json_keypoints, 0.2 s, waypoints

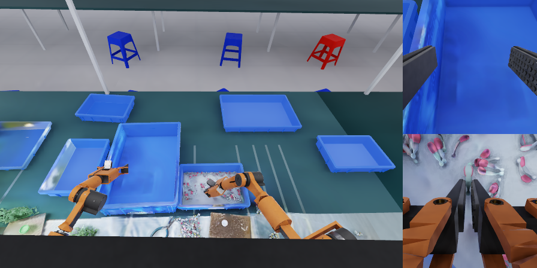R 497 -46 34, 28 34 -90, 78 -62 1, 6. L 559 386 166, 75 0 -66, 0 -100 1, 73. Base. Camera 52 -2 971, 67 -1 -74, 1 -100 2
{"right": {"points": [463.4, -86.7, 142.2, 486.8, -37.7, 34.4, 507.0, -53.7, 34.6]}, "left": {"points": [469.7, 386.5, 246.2, 559.6, 339.7, 167.0, 559.2, 432.2, 165.9]}, "base": [0.0, 0.0, 0.000]}

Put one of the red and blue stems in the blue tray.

{"right": {"points": [463.1, -85.9, 140.5, 488.7, -38.7, 32.8, 504.4, -51.1, 32.9]}, "left": {"points": [469.6, 386.7, 246.3, 559.5, 339.9, 167.1, 559.1, 432.5, 166.0]}}
